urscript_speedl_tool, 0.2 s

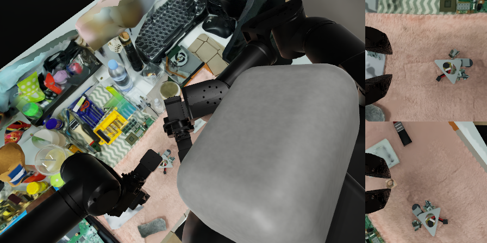R -9 825 146, 1 100 0, -97 1 -26, 19. L -148 827 -44, -1 100 0, 79 1 -61, 37. Camera 886, 0 97 22, 100 0 0

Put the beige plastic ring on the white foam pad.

speedl(in_tool([-0.182, -0.180, 0.011, -0.02, 0.03, -0.35]), a=5) # right
rq_move(255) # right
speedl(in_tool([0.241, 0.113, 0.007, 0.01, 0.00, -0.69]), a=5) # left
rq_move(166) # left
